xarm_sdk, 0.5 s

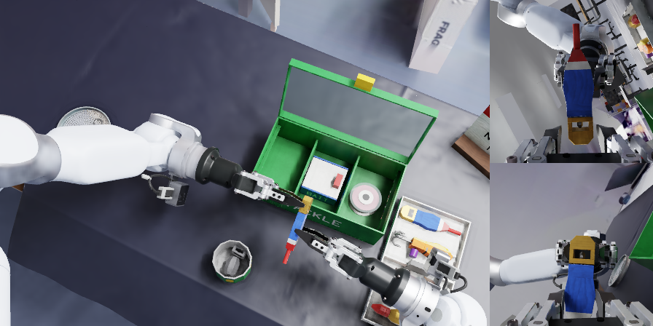R 427 -12 140, 14 99 7, 48 -1 -88, 32. L 468 8 159, -5 -99 12, 42 -13 -90, 37. Camera 170 -13 1026, 35 15 -92, 38 -92 0
right.set_servo_cartesian([427.5, -12.4, 140.2, -85.3, -28.4, -10.5])
right.set_gripper_position(301)
left.set_servo_cartesian([468.4, 7.8, 158.7, -82.5, 25.2, -179.7])
left.set_gripper_position(352)

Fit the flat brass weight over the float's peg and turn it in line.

right.set_servo_cartesian([459.7, 3.9, 136.9, -106.6, -26.4, -5.2])
right.set_gripper_position(185)
left.set_servo_cartesian([461.2, 82.2, 166.7, -101.1, 21.5, -183.2])
left.set_gripper_position(362)
